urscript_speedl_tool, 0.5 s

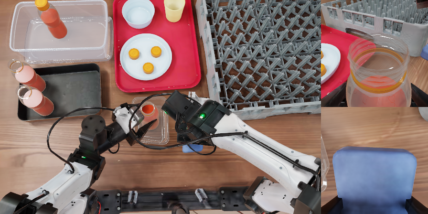R 99 785 166, 3 99 11, 100 -2 -9, 50. L -40 767 222, 77 27 58, 60 1 -80, 59. Camera 890, 0 95 30, 100 0 0

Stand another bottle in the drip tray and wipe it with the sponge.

speedl(in_tool([-0.066, 0.021, 0.147, 0.01, -0.02, -0.24]), a=5) # right
rq_move(150) # right
speedl(in_tool([0.000, 0.000, 0.000, 0.00, 0.00, 0.00]), a=5) # left
rq_move(128) # left
